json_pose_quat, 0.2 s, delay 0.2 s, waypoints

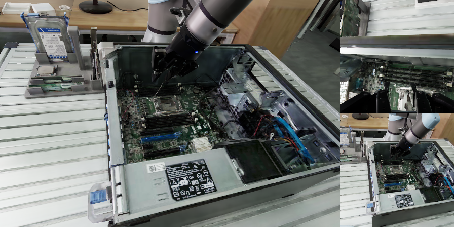R 294 -73 99, -25 -34 -91, -8 94 -33, 34. Camera 692 -204 410, -62 28 -73, 26 95 15
{"arm": {"position": [0.294, -0.073, 0.099], "rotation": [0.129, 0.020, -0.977, 0.171], "gripper": 0.034}}

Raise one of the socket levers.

{"arm": {"position": [0.293, -0.101, 0.106], "rotation": [0.128, 0.021, -0.976, 0.175]}}
